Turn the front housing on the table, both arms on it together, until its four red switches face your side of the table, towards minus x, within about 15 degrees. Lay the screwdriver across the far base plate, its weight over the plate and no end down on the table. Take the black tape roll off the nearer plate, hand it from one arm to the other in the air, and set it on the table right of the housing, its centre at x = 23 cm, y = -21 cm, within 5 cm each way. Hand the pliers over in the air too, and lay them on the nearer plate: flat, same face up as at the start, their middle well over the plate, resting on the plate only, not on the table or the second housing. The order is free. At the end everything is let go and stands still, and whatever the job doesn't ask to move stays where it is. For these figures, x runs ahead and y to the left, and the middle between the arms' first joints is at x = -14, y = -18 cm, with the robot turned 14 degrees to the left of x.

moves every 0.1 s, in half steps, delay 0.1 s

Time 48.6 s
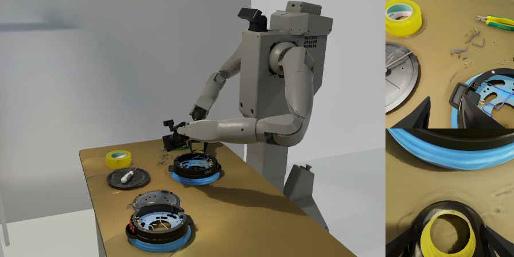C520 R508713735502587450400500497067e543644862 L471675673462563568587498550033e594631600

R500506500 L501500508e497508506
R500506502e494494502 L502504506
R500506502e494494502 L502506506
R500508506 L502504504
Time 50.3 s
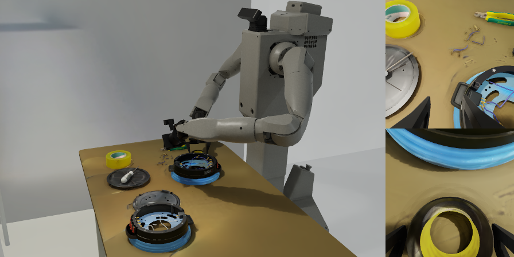C520 R508715735502586450400500497089e543644862 L471675674463564568588500548033e592631600

hold
R498488500
R498478502
R501458508500502500500
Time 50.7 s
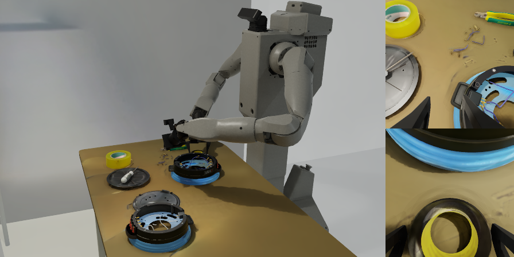C520 R508713734501586449400500497089e543643862 L471675674463564568588500548033e592631600

R499444514500504500500
R496448528494518500500
R495462543488532499500
R501482566480550500460e568444573
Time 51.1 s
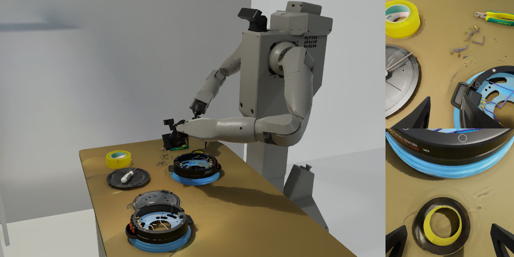C520 R505702736496584446400498505089e544639867 L471675674463564568588500548033e592631600

R507490584474564500460e583428583
R501492584474564502460e578428576
R493494587476566506472e574430568
R493496587476564506488e571430562
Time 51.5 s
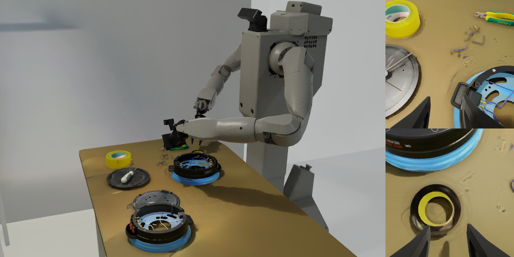C520 R505700744483578440403499526034e552633875 L471675674463564568588500548033e592631600

R495500591478566506500e569432559
R498502578482556503500e556442548
R495504581481560508500e560450541
R496506577483556507500e555460534
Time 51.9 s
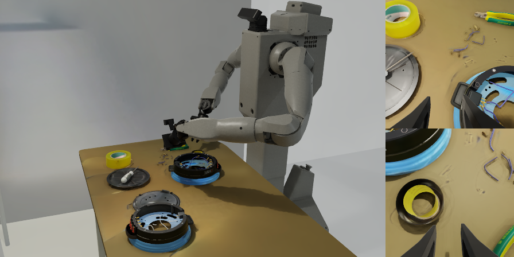C520 R503699751466571439412499547026e560627880 L471675674463564568588500548033e592631600

R494510579481562510500e564474527
R498510570485554509500e560484519
R496516571483562513500e583514505
R493522567481570518500e601544488
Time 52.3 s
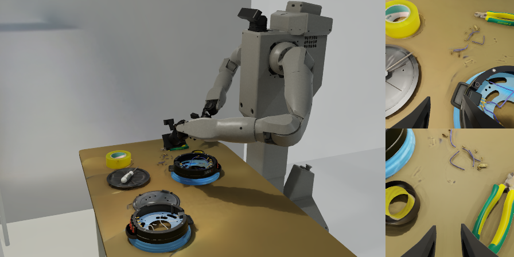C520 R499698761444562445429498570026e568624883 L471675674463564568588500548033e592631600

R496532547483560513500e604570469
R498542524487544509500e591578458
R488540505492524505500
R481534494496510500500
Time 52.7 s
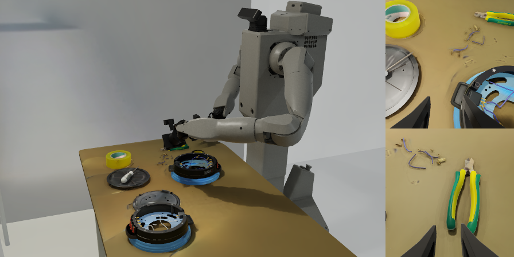C520 R498704769423552463457500590026e582633880 L471675674463564568588500548033e592631600

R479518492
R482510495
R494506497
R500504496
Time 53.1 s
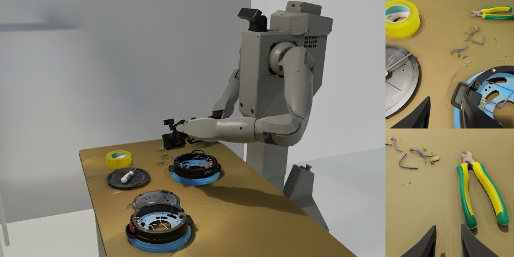C520 R494708769422551465459500591026e584638877 L471675674463564568588500548033e592631600

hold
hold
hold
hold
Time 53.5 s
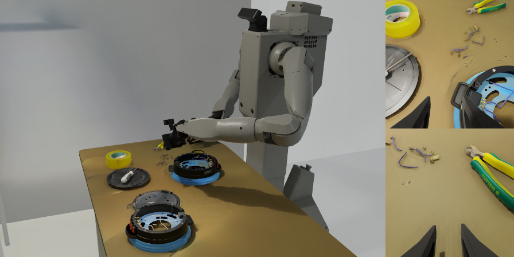C520 R495708769422551465459500591026e584639876 L471675674463564568588500548033e592631600

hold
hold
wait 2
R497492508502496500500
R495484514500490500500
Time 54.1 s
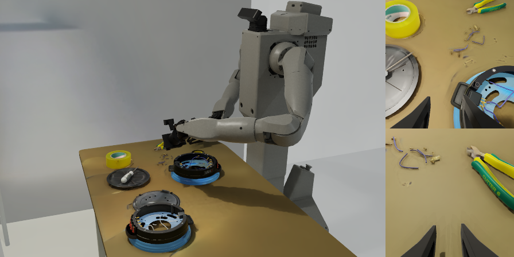C520 R495708768422551464459501591026e584638877 L471675674463564568588500548033e592631600

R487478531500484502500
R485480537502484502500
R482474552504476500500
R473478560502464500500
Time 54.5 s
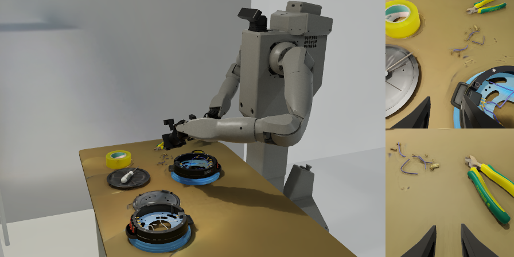C520 R491703773425550456450501587026e578628882 L471675674463564568588500548033e592631600

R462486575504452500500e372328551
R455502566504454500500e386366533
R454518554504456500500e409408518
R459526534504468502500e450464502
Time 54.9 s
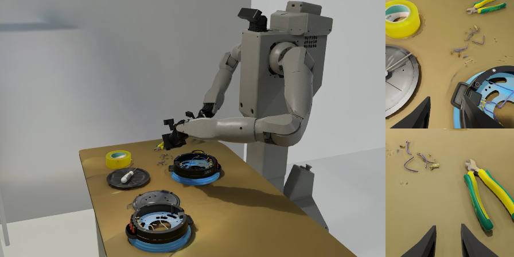C520 R488702779436550442433502575026e567614888 L471675674463564568588500548033e592631600

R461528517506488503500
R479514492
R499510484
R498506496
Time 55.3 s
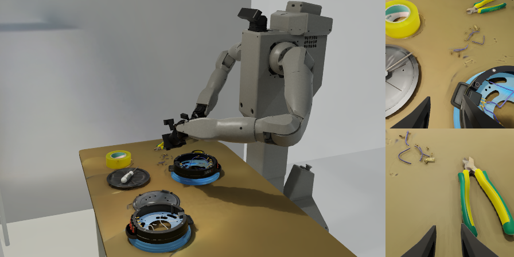C520 R482707782442551437426500568026e562612888 L471675674463564568588500548033e592631600

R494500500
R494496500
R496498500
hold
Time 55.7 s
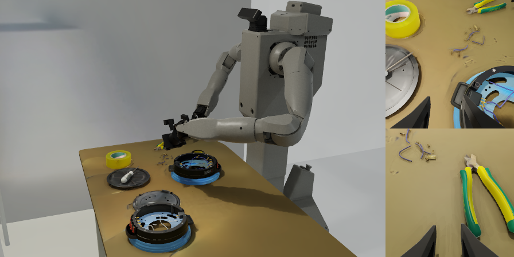C520 R482708782442551437427500568026e563613888 L471675674463564568588500548033e592631600

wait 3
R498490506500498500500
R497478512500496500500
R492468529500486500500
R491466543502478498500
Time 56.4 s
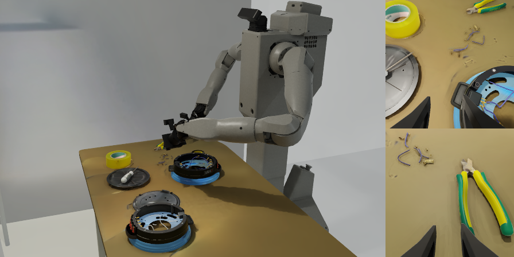C520 R481705783442550435425500567026e560610888 L471675674463564568588500548033e592631600

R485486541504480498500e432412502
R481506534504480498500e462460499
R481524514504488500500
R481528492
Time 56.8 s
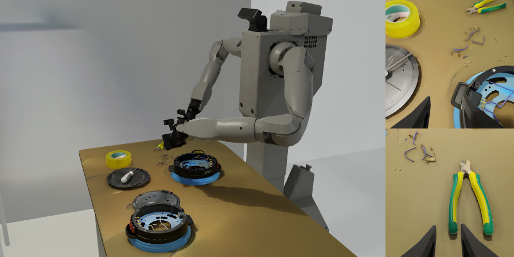C520 R477703790452552430417500556026e552598889 L471675674463564568588500548033e592631600

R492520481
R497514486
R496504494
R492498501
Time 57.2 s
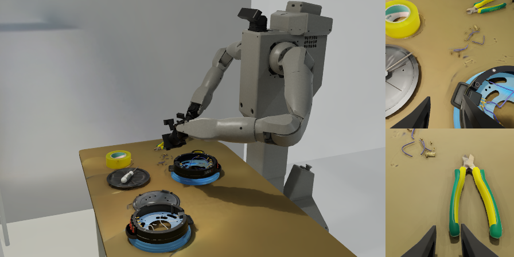C520 R477707788452552429417501556026e558608888 L471675674463564568588500548033e592631600

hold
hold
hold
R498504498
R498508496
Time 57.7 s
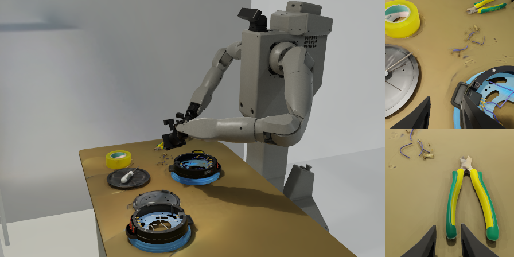C520 R476707788452551429417500556026e558609888 L471675674463564568588500548033e592631600

R491514493
R493522489
R493524487
R491520485
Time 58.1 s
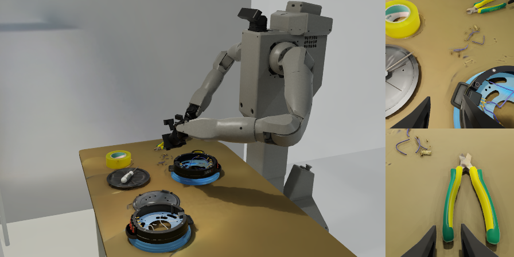C520 R475710787452552429417500556026e560614887 L471675674463564568588500548033e592631600

R489516487
R489516487
R493512491
R497510492
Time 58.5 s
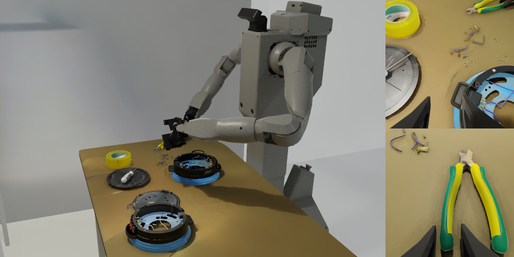C520 R473714785452552429417500556026e562620884 L471675674463564568588500548033e592631600

R500504496498500500474
R498502498500500500474
R500502500500500500485
R500500500500500500486
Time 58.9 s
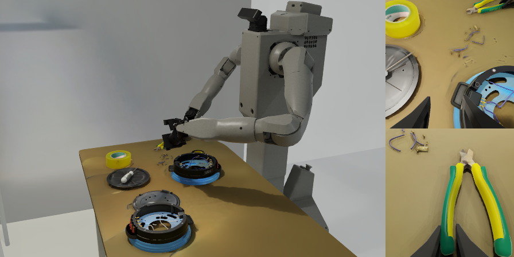C520 R473715784452551429417500556015e562622884 L471675674463564568588500548033e592631600

R500500498500500500486
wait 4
R502492500
R502484500
R501464492500496500490
R497442484498494500490
R488430455498482502490
R480428429500470504490
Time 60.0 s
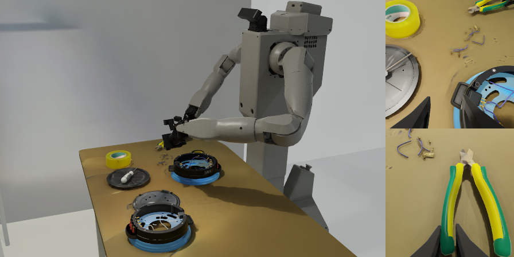C520 R474709782455553428416502554015e560619885 L471675674463564568588500548033e592631600

R475442420498468504490
R474452426494476504490
R476464430496478504490
R479470436496478504490
